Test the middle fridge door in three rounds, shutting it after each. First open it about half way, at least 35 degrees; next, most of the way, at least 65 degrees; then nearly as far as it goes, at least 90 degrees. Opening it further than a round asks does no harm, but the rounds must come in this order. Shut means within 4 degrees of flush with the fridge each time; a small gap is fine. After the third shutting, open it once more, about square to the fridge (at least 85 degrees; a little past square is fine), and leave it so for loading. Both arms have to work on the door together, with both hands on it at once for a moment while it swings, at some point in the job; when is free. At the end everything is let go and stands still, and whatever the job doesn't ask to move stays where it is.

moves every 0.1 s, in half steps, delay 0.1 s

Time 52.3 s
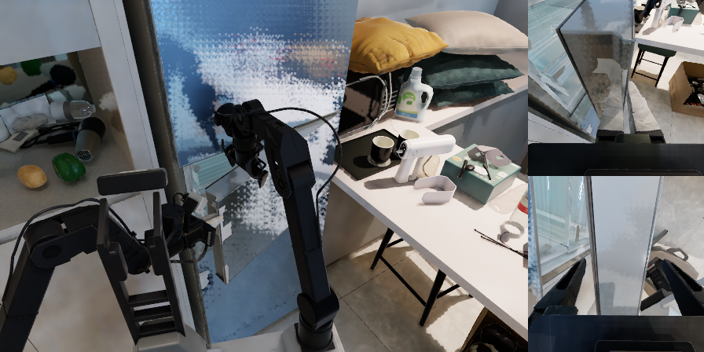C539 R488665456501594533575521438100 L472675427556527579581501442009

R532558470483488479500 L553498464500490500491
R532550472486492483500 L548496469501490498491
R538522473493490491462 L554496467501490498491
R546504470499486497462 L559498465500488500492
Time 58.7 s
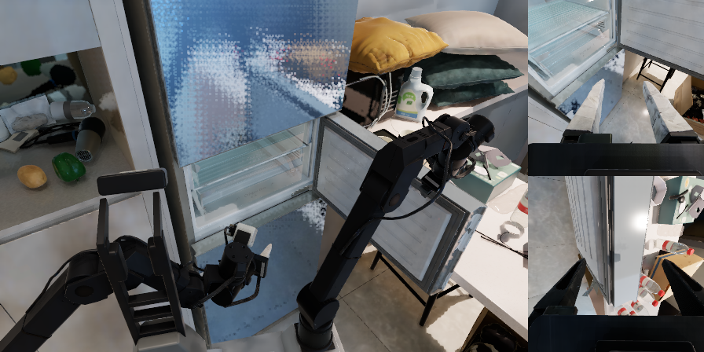C539 R614653437526584547574451547100 L497675405537527589592501461051

R491466485506500492500
R496486494
hold
hold
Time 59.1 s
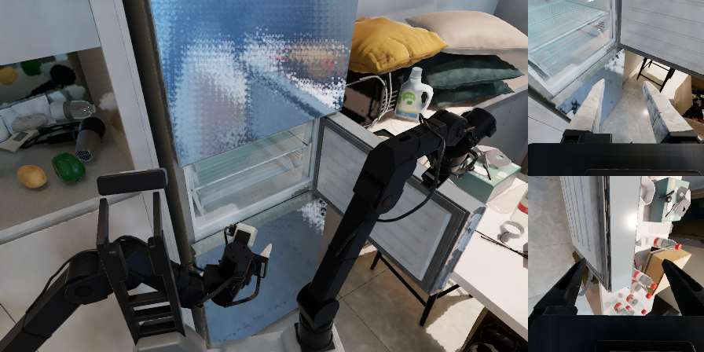C539 R612647435530581550571446545100 L497675405537527589592501461051

hold
hold
hold
hold
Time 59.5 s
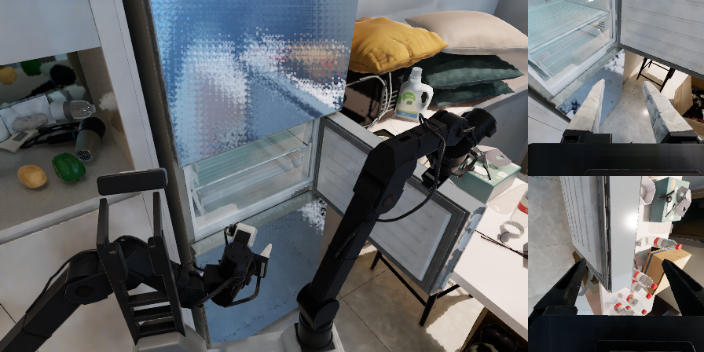C539 R612648435530581550571446545100 L497675405537527589592501461051

hold
hold
hold
hold
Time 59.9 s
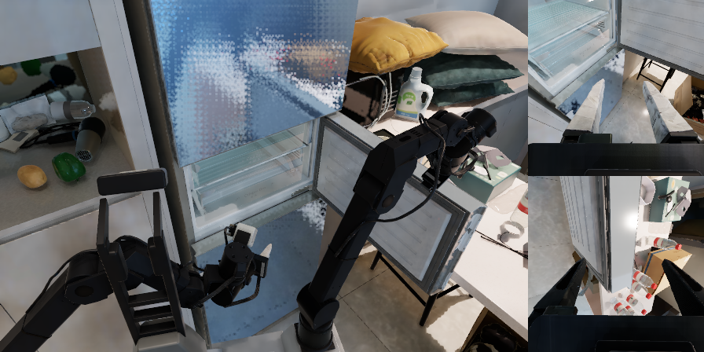C539 R612648435530581550571446545100 L497675405537527589592501461051

hold
hold
hold
hold
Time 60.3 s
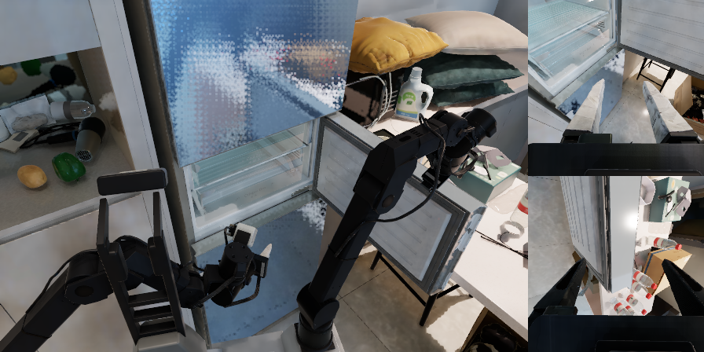C539 R612648435530581550571446545100 L497675405537527589592501461051

done
